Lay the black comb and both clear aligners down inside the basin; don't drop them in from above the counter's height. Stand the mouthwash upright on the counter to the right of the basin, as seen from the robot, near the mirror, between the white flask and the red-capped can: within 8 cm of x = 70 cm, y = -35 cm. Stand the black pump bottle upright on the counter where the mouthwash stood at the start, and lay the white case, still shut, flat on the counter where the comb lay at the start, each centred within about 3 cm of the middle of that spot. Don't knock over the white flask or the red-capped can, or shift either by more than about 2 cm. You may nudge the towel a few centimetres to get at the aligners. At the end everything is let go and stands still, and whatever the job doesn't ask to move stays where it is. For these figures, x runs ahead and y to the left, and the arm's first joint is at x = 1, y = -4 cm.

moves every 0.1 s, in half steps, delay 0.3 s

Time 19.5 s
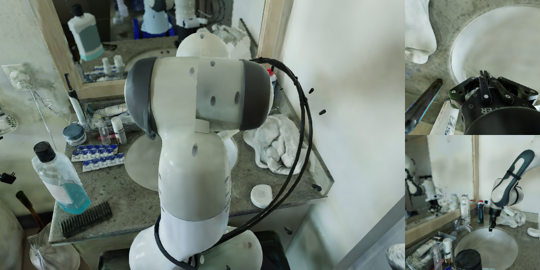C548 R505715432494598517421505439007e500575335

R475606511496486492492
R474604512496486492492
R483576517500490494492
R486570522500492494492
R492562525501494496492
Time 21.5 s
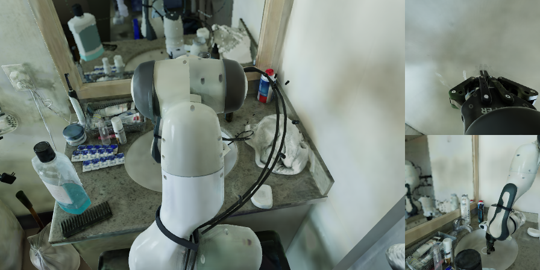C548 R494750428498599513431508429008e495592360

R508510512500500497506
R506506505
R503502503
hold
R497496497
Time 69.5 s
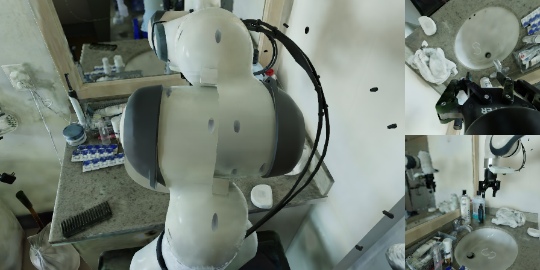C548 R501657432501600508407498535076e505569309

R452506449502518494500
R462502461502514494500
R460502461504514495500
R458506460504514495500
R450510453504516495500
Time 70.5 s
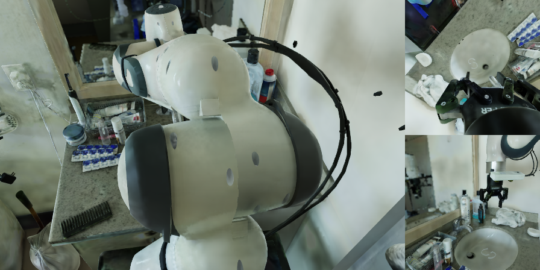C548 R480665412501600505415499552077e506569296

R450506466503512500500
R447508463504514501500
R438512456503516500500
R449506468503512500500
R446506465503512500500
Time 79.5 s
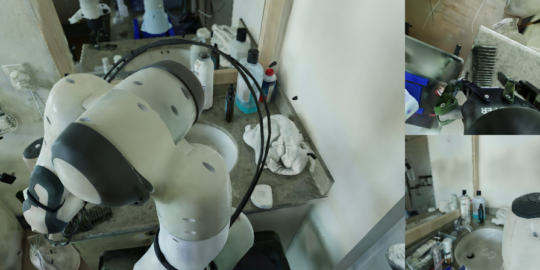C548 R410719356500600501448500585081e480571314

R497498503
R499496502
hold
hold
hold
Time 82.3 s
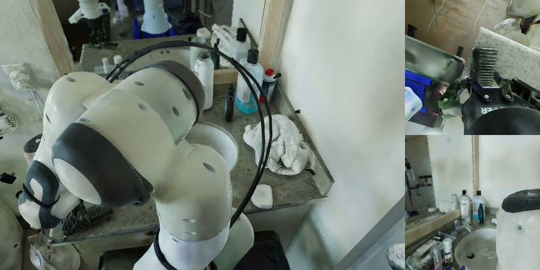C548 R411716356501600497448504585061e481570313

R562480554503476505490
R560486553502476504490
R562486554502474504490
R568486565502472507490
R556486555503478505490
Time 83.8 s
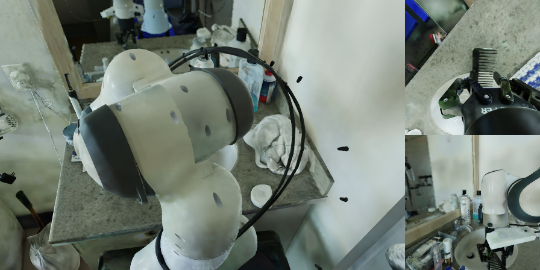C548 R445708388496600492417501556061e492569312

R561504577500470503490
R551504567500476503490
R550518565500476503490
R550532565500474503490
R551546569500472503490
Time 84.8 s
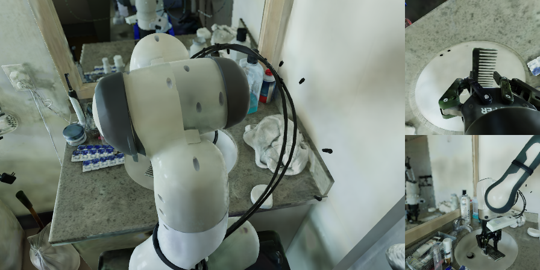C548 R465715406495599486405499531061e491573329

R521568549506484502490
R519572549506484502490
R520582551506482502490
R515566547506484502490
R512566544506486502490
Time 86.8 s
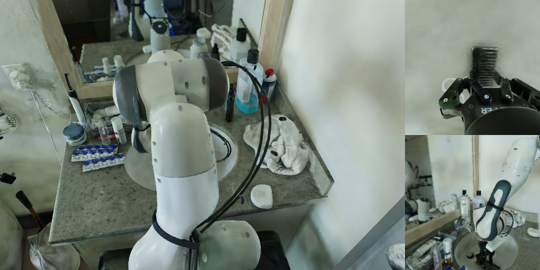C548 R473751415496598481400497510061e487593360

R498500522509498502515
R499500517507498501510
R500498513
R501496508
R502496504
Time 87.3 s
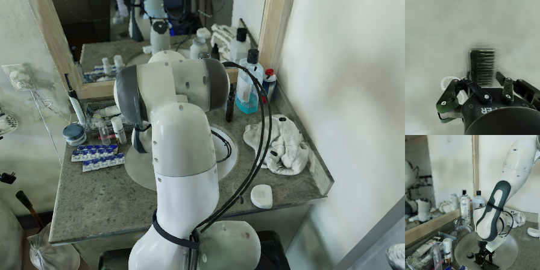C548 R473752417495598483400496509075e487593360

hold
hold
hold
hold
hold
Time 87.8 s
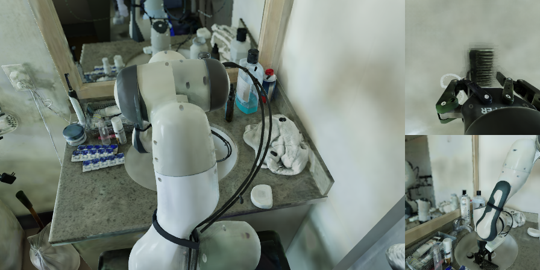C548 R473752418495599485400496509076e487592360

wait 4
R505476497
R511454496
R521414494
R530378486
R538352480
R542338475
R550338466
R555344460
R570360444500498497500
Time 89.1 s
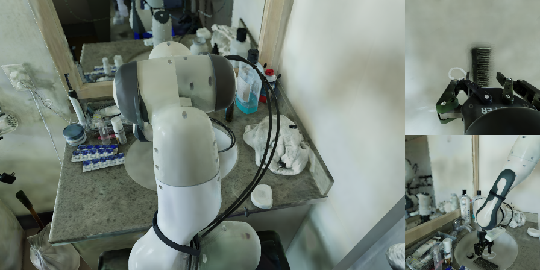C548 R476737421494599486401495509076e490585352

R584376434
R590406427503498497500
R589430426503498497500
R583450426505498497500
R579464425505498497506
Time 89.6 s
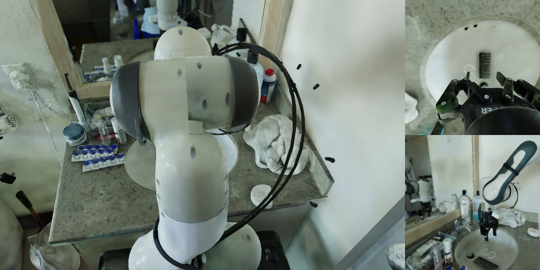C548 R487711417495599487400496509076e496574332

R579470425505498497506
R579474428505498497505
R581476432507498498500
R582478433507498498500
R580478436508496496500
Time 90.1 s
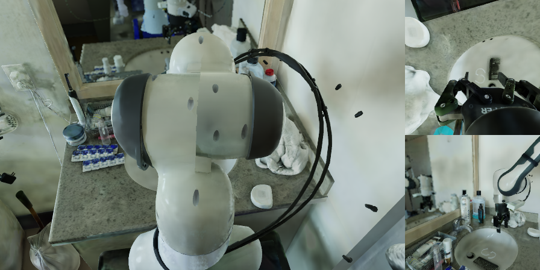C548 R503703406496599490400497508082e500569316

R580478436508496496500
R577478437510498498500
R576480438510498498500
R577480439510498498507
R577482439510498498507
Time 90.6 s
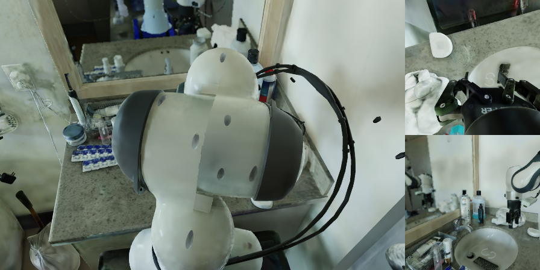C548 R518700396498600492400498508082e503568303

R576482441510498498505
R573490444510498498500
R565496447510498498500
R556500455507498498500
R544502464506498500500
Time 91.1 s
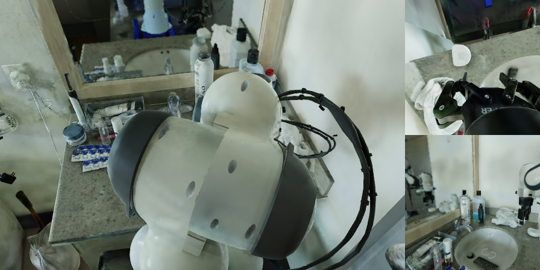C548 R534697386499600496400499507089e503569291

R533502473
R528504479
R523506482
R520506485
R520506485
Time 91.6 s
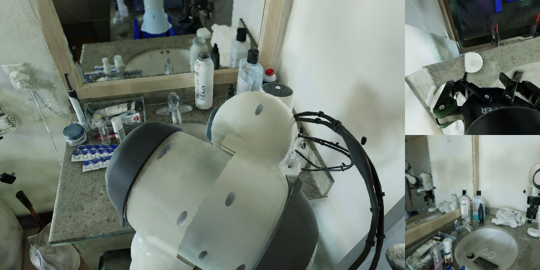C548 R544697378499600498400499507088e503570286

R519506487
R519506487
R519508487
R515506489
R509504492
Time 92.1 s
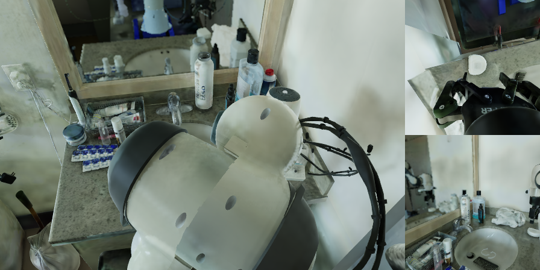C548 R547698376499600499400499507088e503570285

R507504495
R504502498
R504502498
R504502498
R504502498
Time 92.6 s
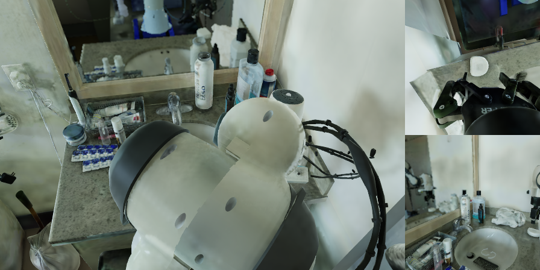C548 R548699375499600499400499507088e503570285

hold
hold
hold
hold
hold
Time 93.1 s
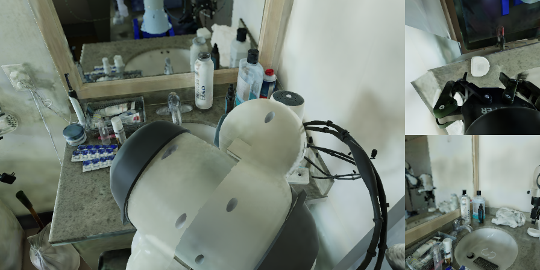C548 R549699374499600499400499507088e503570285

R497522500
R497544500501498498500
R497566497
R500576497
R501574498
R504566501
R505556504
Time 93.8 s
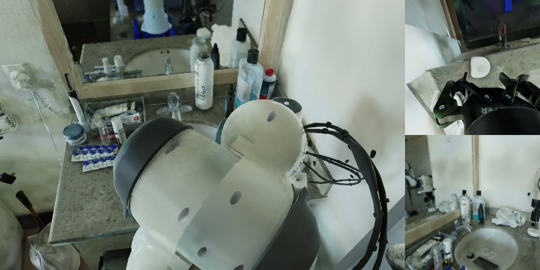C548 R549702374500600502400500506088e503570286

R506546505
R505534504
R503530505
R503528505
R503528505
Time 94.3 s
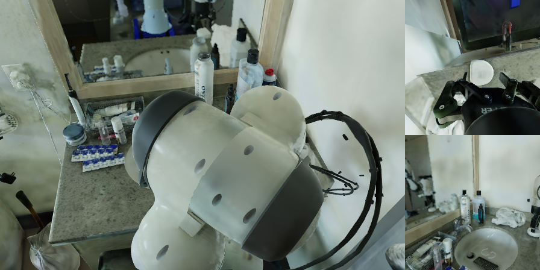C548 R548713374501600501400501505088e507569296

R502530504
R502530504
R499524504
R499520504
R499514504
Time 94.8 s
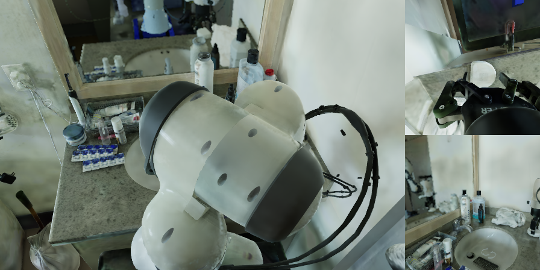C548 R549716374501600501400501505088e508569301

R502510504
R502510504
R502510504
R502508504
R503506505
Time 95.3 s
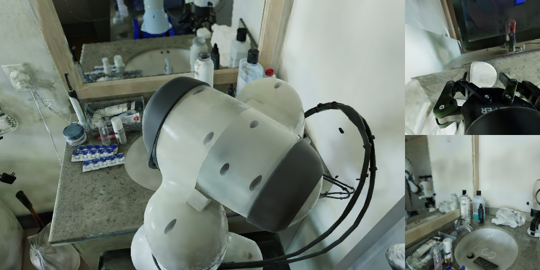C548 R549718374501600501400501505088e508569303

R505502504
R505500504
hold
hold
hold
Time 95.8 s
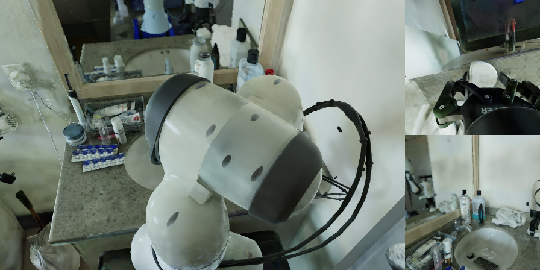C548 R549719374500600500400500506088e509569305

hold
hold
R498498499500500500460
R498498499500500500460
R498498499500500500460
R498498499500500500460
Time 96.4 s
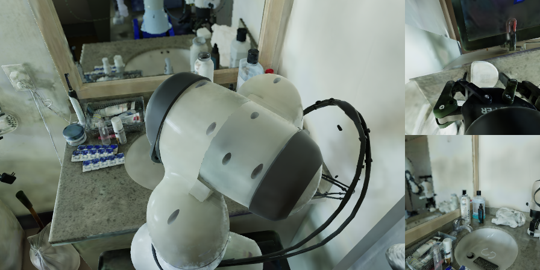C548 R549719374500600500400500506087e509569306

R497500497499500502460
R497500497499500502460
R497500497499500502460
hold
hold
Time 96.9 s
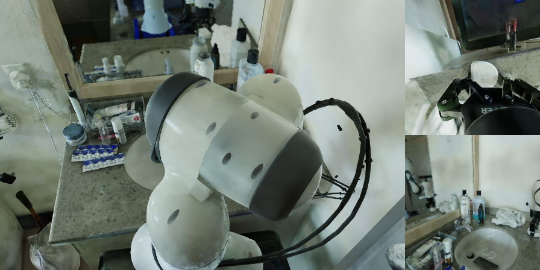C548 R549719374500600500400500506069e509569306

hold
hold
hold
hold
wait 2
R496476499
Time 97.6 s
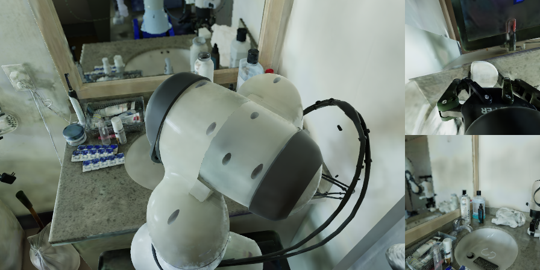C548 R549719374500600500400500506069e509569306

R491450498
R461426503
R433406512
R413420513507502495490
R404444511508502494490
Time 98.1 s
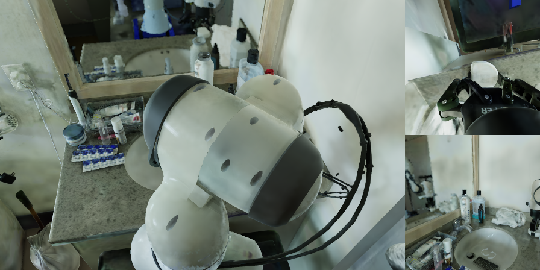C548 R547717373498600498400498505069e508569302

R402470504506502492490
R429486501505504494490
R431492502502504494490
R428492505504506495490
R416492510504506495490
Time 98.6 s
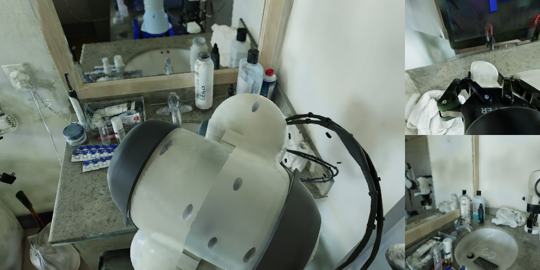C548 R531707376498600499400498503069e503570287

R433492509504506495490
R428492508503504497490
R425492508503504497490
R414490509504506498490
R433492509505506497490
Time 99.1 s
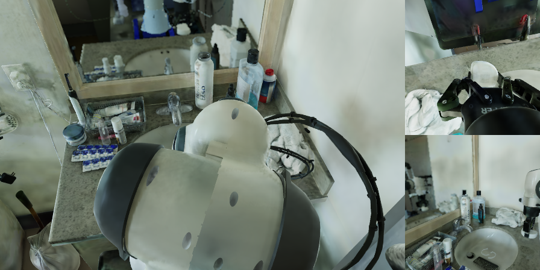C548 R517706377499600498400499503069e502570283

R431492505504504495490
R426494504504504495490
R414494503503504497490
R432494503504504498490
R432496500504504498490
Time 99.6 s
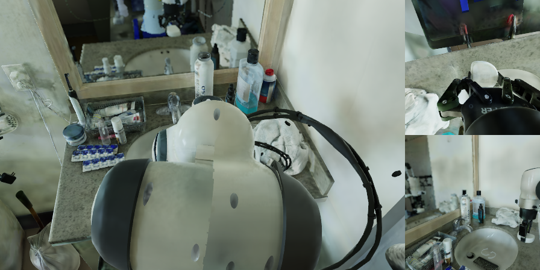C548 R503705377499600498400499503069e502571282

R428496499504504498490
R416496497
R433496499504504495490
R432496497504502495490
R426496498
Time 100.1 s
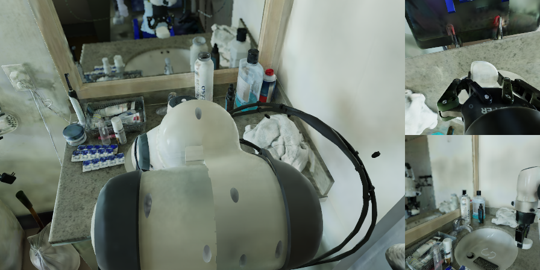C548 R488705377498600498400498502069e503571282

R414498496504500498490
R431498502
R428500499
R423500498503500497490
R410502495
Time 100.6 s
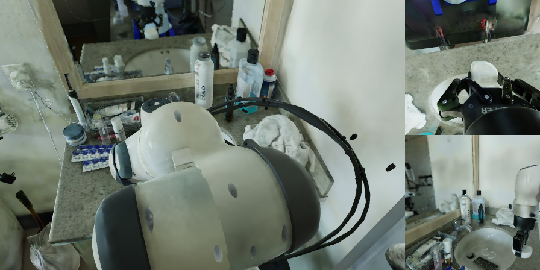C548 R473705374499600499400499499069e503571282

R428504499
R424506497501500498490
R421508494501498498490
R410508489503498500490
R426506495
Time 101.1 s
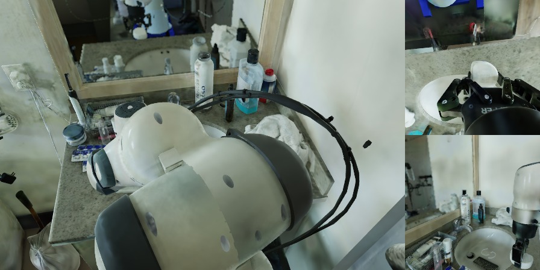C548 R460704371500600499400500496069e502570284

R423508493503498500490
R417508490503498500490
R405510486504496501490
R421510491
R418510489504498501490
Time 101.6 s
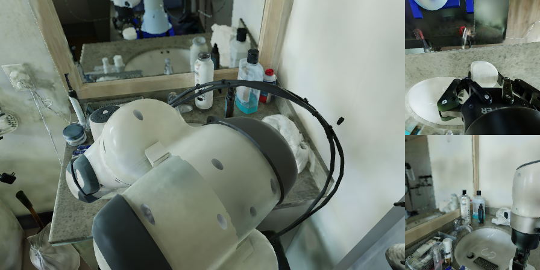C548 R447704366500600498400500492069e501570287

R414510488502498501490
R404510484502498501490
R420510490
R415514489503498503490
R411514485503498503490
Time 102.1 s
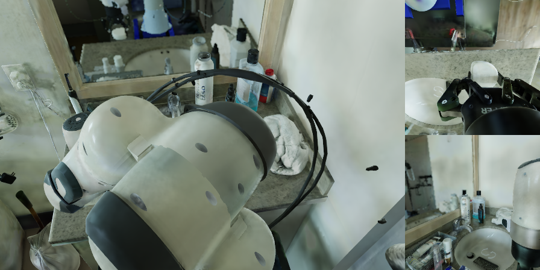C548 R434704361501600499401501486069e497569291

R402514483503496503490
R417514487
R434532497
R452546504
R462556508
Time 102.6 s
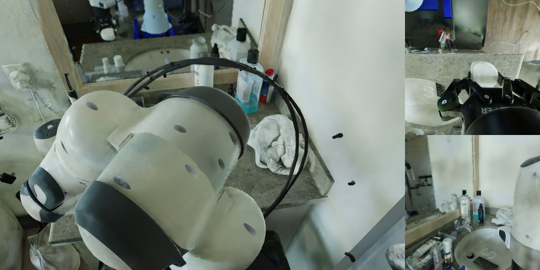C548 R420705356501600499402500482069e492568296

R467554509
R468548510
R471536512503502503490
R476530513
R480526515
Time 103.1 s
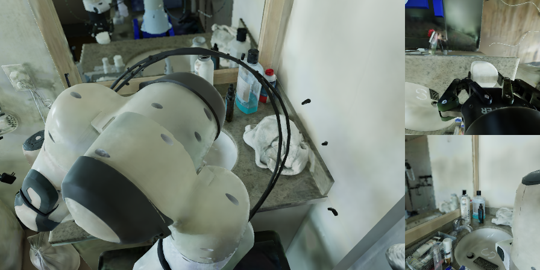C548 R414711354501600499402501481069e487569303

R482526516
R483526514
R483526514
R484522513
R484516513
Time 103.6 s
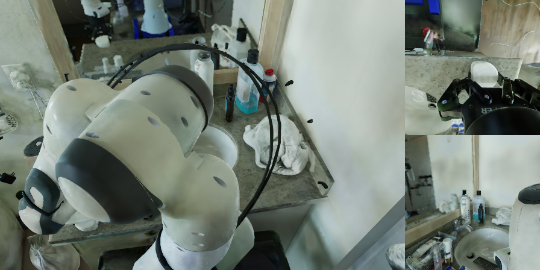C548 R413716354501600498402501480069e483569309

R484510513
R484506513505504504490
R484506513505504504490
R487506510503502503517
R492506506502502501517
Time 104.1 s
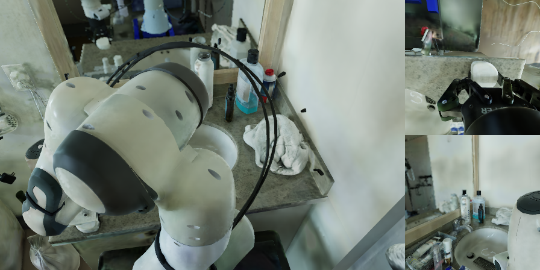C548 R413718354501600498402501480069e482570311

R495504503500500500517
R499502502500500500513
hold
hold
hold
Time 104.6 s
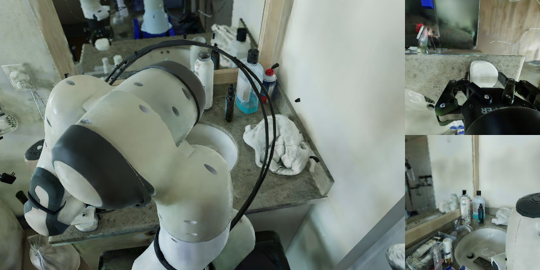C548 R411719355500600500402500482084e481570313

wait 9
R501472498
R501448498
R510406506
R519370511503500500500
R546366536507504501494
R572374555513506503494
R585408561513506503489
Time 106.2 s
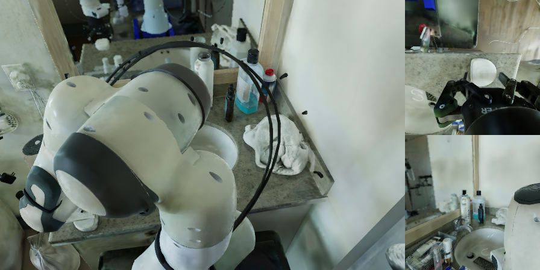C548 R411713357500600500402500483086e484570308

R590440557512506502495
R588464553510506501495
R567480535507504501500
R566482540507504501494
R566480545510504501495
